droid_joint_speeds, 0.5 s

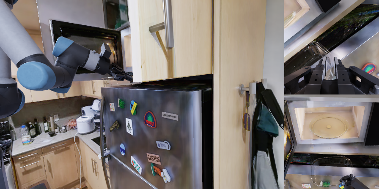R joints -218 -84 144 -213 -67 21, 526 -113 -4, 89 -18 -43, -40 -78 -49, 14. Camera 102 -634 -3, 69 71 -13, 71 -70 -6

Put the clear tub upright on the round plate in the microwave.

[0.13, -0.44, -0.28, 0.73, -0.20, 0.12, 1.00]
